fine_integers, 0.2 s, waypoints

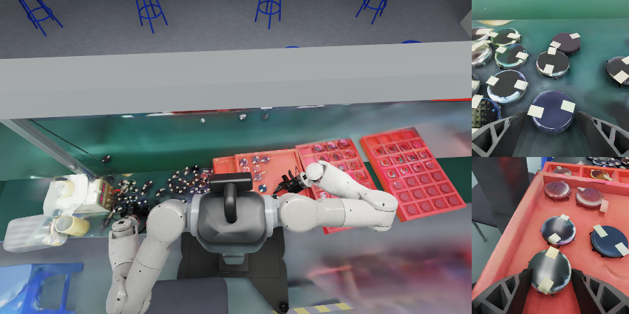R 175 -230 83, -21 68 -71, 95 30 0, 38. L 193 470 13, 71 0 -71, 0 -100 0, 52. Camera -195 0 1253, 46 -3 -89, -6 -100 0
17510,-23029,8315,-14467,-19665,-6032,3845,19300,47050,1262,29015,8,11992,5179

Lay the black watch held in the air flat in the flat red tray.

17517,-23126,8020,-14478,-19652,-5981,0,19515,47070,1136,29017,-30,12005,5162
